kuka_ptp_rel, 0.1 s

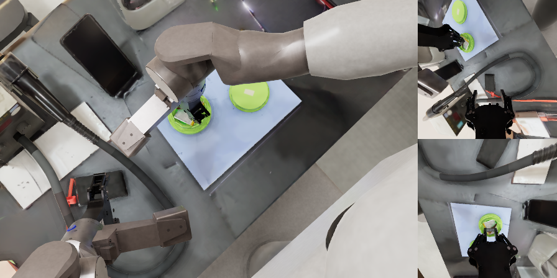R joints 32 14 -69 -69 -34 47 64, 344 -50 54, 0 0 -100, 100 2 0, 21. L joints -56 57 116 -110 14 27 -17, 297 159 113, 30 -29 -91, -79 46 -41, 69. Camera 136 79 1041, 14 -12 -98, -65 -76 0

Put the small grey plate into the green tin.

R: PTP_REL {A1 -0.33, A2 0.00, A3 -0.05, A4 -0.08, A5 0.01, A6 0.13, A7 -0.35}
R: GRIP(15.2)
L: GRIP(70.0)
